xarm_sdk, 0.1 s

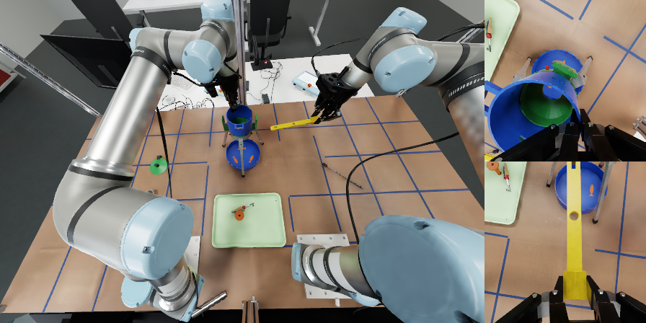R 583 -321 336, -4 23 -97, 99 16 0, 30. L 644 35 359, 1 0 -100, 87 50 0, 5. Camera 182 -19 813, 41 4 -91, -2 -100 -5
right.set_servo_cartesian([582.6, -321.5, 335.9, 179.9, -13.7, 99.1])
right.set_gripper_position(293)
left.set_servo_cartesian([643.6, 35.0, 359.3, 179.7, 0.1, 119.8])
left.set_gripper_position(45)

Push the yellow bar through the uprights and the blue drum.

right.set_servo_cartesian([592.0, -277.9, 351.5, 180.4, -15.0, 90.1])
right.set_gripper_position(4)
left.set_servo_cartesian([643.7, 35.0, 359.4, 179.8, 0.1, 119.7])
left.set_gripper_position(0)
